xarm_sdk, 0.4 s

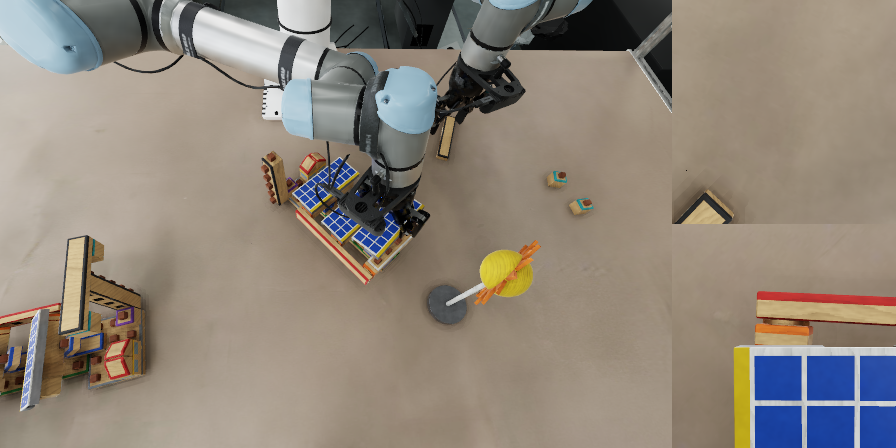R 537 158 136, 5 13 -99, -71 -69 -13, 67. L 296 322 154, 0 -1 -100, 39 -92 1, 77. Camera 800 5 697, -43 7 -90, 6 100 5
right.set_servo_cartesian([536.8, 157.7, 135.9, -172.5, 3.1, -45.5])
right.set_gripper_position(653)
left.set_servo_cartesian([296.4, 322.1, 154.3, 179.4, 0.0, 23.0])
left.set_gripper_position(748)

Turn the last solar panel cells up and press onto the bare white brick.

right.set_servo_cartesian([552.3, 163.5, 96.8, -180.3, -0.1, -49.3])
right.set_gripper_position(260)
left.set_servo_cartesian([296.5, 324.2, 153.3, 180.0, -0.1, 22.8])
left.set_gripper_position(746)
